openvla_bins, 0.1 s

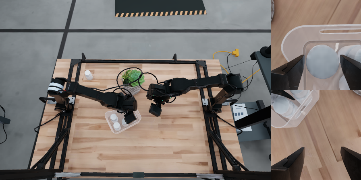R 105 83 963, -37 41 84, 36 -77 53, 47. L -40 120 1025, 32 23 92, 46 81 -37, 46. Camera 1046, 1 -42 -91

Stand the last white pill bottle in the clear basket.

128 128 128 128 128 128 148 128 125 123 128 128 128 146
